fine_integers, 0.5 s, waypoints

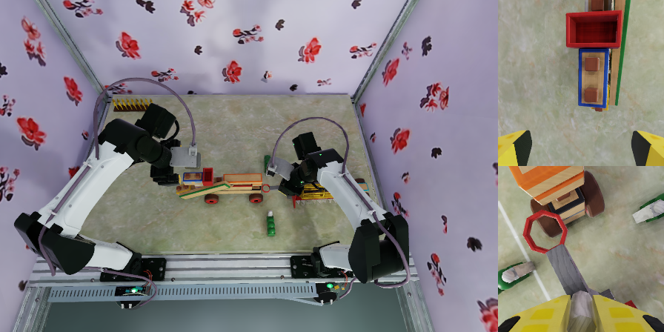R 240 -185 116, 13 35 -93, 91 -42 -4, 15. L 256 145 225, 20 -24 -95, -98 -2 -20, 70. Camera -121 -44 912, 48 -3 -88, -2 -100 2
24002,-18509,11620,-24260,-15376,-4414,1464,25575,14537,22470,21700,-21815,4928,6998

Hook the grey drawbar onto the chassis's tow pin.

25634,-16617,11573,-24645,-14725,-4596,0,25573,14541,22460,21709,-21810,4903,6990
